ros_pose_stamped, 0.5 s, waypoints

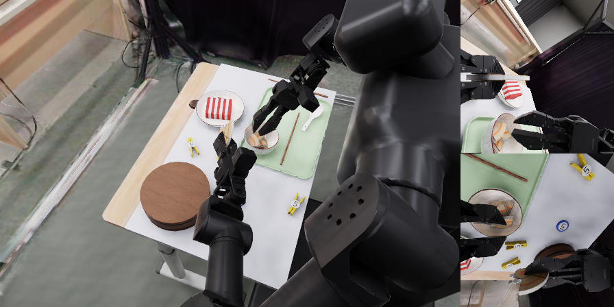R 281 -224 103, 42 44 -79, 80 23 55, 22. L 364 -126 137, 50 -84 -20, -80 -37 -47, 9. Camera 128 427 909, 21 -54 -82, -93 -36 0
right_pose: {position: {x: 0.2808, y: -0.2239, z: 0.1032}, orientation: {x: 0.535, y: 0.781, z: 0.317, w: 0.050}}
right_gripper: {position: 0.0215}
left_pose: {position: {x: 0.3638, y: -0.1261, z: 0.1371}, orientation: {x: 0.558, y: -0.536, z: 0.611, w: 0.168}}
left_gripper: {position: 0.0092}

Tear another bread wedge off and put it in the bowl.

right_pose: {position: {x: 0.3207, y: -0.1835, z: 0.2185}, orientation: {x: 0.487, y: 0.822, z: 0.294, w: 0.000}}
right_gripper: {position: 0.0343}
left_pose: {position: {x: 0.3638, y: -0.1261, z: 0.1370}, orientation: {x: 0.559, y: -0.535, z: 0.611, w: 0.168}}
left_gripper: {position: 0.0000}
